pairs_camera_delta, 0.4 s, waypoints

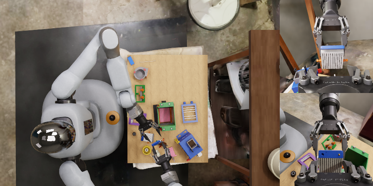R 100 290 1714, -30 -75 59, 84 -50 -21, 54. L 89 262 1735, 55 78 32, -84 50 22, 70. Camera 1992, 2 -1 -100

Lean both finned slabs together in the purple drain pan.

R: grip=-41 | L: position x=+14 y=+20 z=+8 rotation rx=+0.0 ry=-0.1 rz=+0.0 grip=+1
